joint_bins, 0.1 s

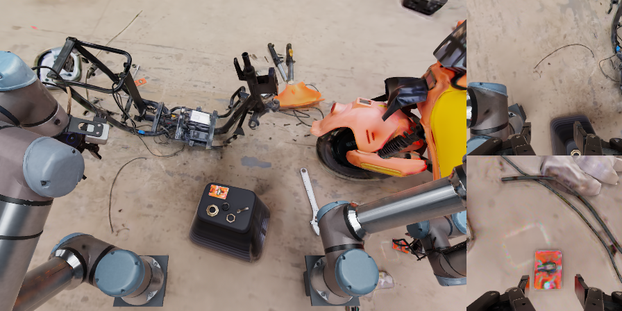R joints 4 -53 133 -169 -90 24, 160 -749 65, 0 0 -100, 94 -35 0, 61. L joints 70 -128 102 -65 -90 -266, 229 390 611, 0 0 -100, 92 -40 0, 57. Camera -91 31 1201, 51 -2 -86, 0 -100 2

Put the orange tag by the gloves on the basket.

128 128 128 128 128 128 179 128 128 128 128 128 128 167
